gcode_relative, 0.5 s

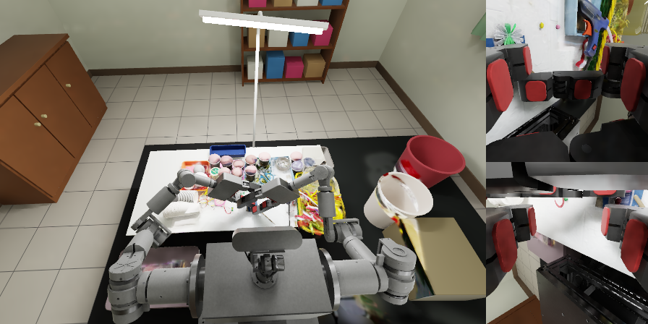R 425 21 77, 0 72 -70, 1 -70 -72, 106. L 476 -53 85, 1 -82 -57, -1 -57 82, 106. Camera -127 54 1184, 62 -2 -79, -4 -100 -1

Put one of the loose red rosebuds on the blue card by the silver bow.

T1 G91 G1 X-5.3 Y-0.4 Z-0.5 A0.0 B0.0 C0.0 S105.6
T2 G91 G1 X-0.5 Y-1.4 Z-2.3 A0.5 B-0.4 C-0.4 S106.0
